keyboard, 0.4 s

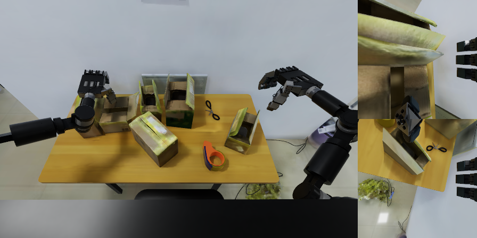R 425 588 527, -7 98 -17, -40 -19 -90, 114, tips -111 -40 144, -162 -174 131, -136 -195 131, -109 -214 123. L -397 692 659, -7 100 5, -70 -9 71, 114, tips -110 43 144, -160 173 129, -134 195 129, -108 213 121. Base. Head 0 54. Camera 860, 0 81 58, 100 0 0

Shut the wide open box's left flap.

L> a68 r27 w24 k4 q19 l5
